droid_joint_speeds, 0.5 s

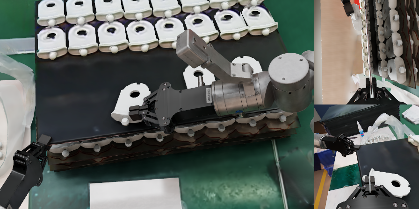R joints 37 31 -51 -77 40 14 53, 444 40 176, 6 95 -31, 97 -12 -20, 3. L joints 24 15 -8 -104 71 -34 -4, 420 201 140, 86 -47 -17, -20 0 -98, 4. Camera 118 40 905, 42 -5 -91, -11 -99 0

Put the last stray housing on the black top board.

[-0.01, -0.02, -0.02, 0.07, -0.01, -0.07, 0.01, 1.00, 0.00, 0.00, 0.00, 0.00, 0.00, 0.00, 0.00, 1.00]
